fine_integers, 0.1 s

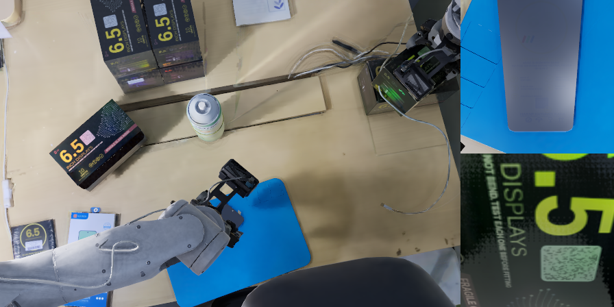R 537 -383 182, -1 -1 -100, 86 51 -1, 89. L 293 71 102, 16 -19 -97, -74 -67 0, 86. Camera 204 64 1148, 21 -3 -98, -14 -99 0
53681,-38318,18151,-15561,-27279,179,8886,29290,7139,10152,27591,-12239,3454,8554

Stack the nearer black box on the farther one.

53878,-37925,18263,-15519,-27314,21,7769,29285,7136,10154,27581,-12245,3465,8615
